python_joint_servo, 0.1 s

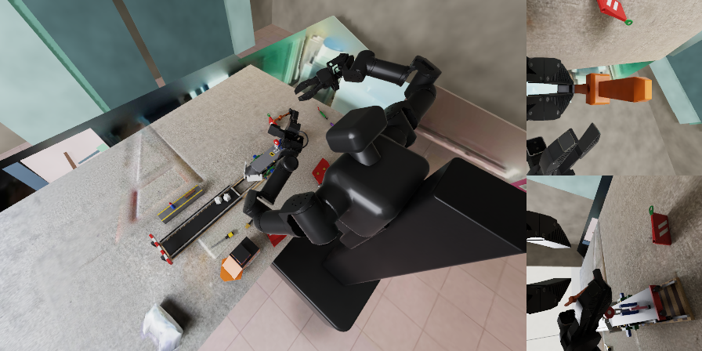R joints -37 -91 34 -103 114 -17 -50, 484 -297 305, 41 79 -45, -89 45 -4, 47. L joints -40 15 -72 -106 105 -15 28, 456 -246 230, 57 -81 -17, -17 -32 93, 12. Camera -38 468 996, 38 -36 -85, -70 -71 -1
right.servo_j([-0.652, -1.585, 0.597, -1.796, 1.988, -0.299, -0.869])
right.gripper.move(0.047)
left.servo_j([-0.707, 0.264, -1.256, -1.850, 1.839, -0.268, 0.496])
left.gripper.move(0.012)

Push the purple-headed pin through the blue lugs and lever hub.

right.servo_j([-0.624, -1.732, 0.626, -1.882, 1.861, -0.523, -0.706])
right.gripper.move(0.048)
left.servo_j([-0.485, 0.176, -1.244, -1.724, 1.902, -0.331, 0.178])
left.gripper.move(0.000)
